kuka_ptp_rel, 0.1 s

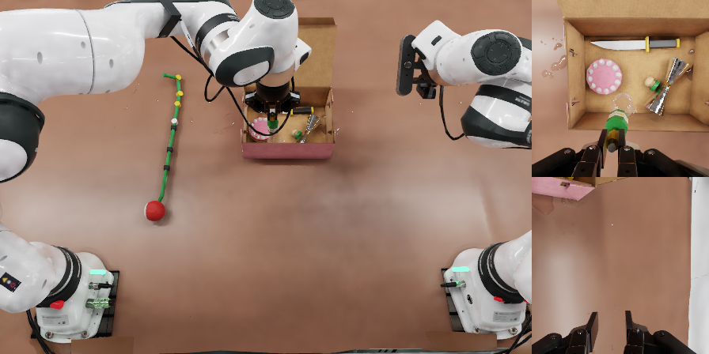R joints 39 -21 -19 -153 -53 156 -22, 471 -355 244, 55 -2 -84, 83 -2 55, 33. L joints -33 22 -24 -102 11 122 -61, 379 11 197, 1 0 -100, -2 -100 0, 15. Camera -121 20 1020, 37 1 -93, -1 -100 -1

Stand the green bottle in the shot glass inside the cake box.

R: GRIP(32.9)
L: PTP_REL {A1 -0.75, A2 1.08, A3 0.54, A4 0.01, A5 0.73, A6 0.75, A7 -0.94}
L: GRIP(0.2)
